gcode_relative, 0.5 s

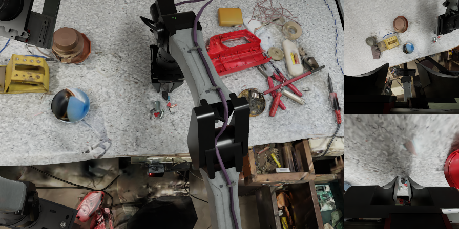R 399 29 14, 7 4 -100, 33 -94 -1, 27. L 278 281 295, 45 1 -89, 4 -100 0, 87. Camera -2 -3 843, 37 -1 -93, 28 -95 13

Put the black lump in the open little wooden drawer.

T1 G91 G1 X-0.3 Y-0.5 Z-0.3 A0.1 B0.1 C0.0 S16.7
